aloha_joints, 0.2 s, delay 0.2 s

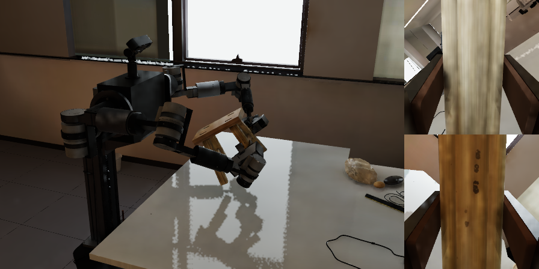R joints 1 84 -36 -48 42 -71 21, 551 -50 254, -22 97 8, 76 12 64, 35. L joints -5 58 33 -100 -61 -38 16, 531 76 255, 10 -99 8, -76 -13 -64, 35. Camera 948 -1676 910, -32 88 -34, 94 34 0
[-0.081, 1.014, 0.576, -1.746, -1.062, -0.671, 0.279, 0.47, 0.025, 1.473, -0.630, -0.843, 0.728, -1.242, 0.372, 0.47]

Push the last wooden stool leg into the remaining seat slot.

[-0.003, 1.040, 0.624, -1.722, -1.176, -0.723, 0.041, 0.00, -0.089, 1.524, -0.668, -0.726, 0.765, -1.291, 0.723, 0.00]
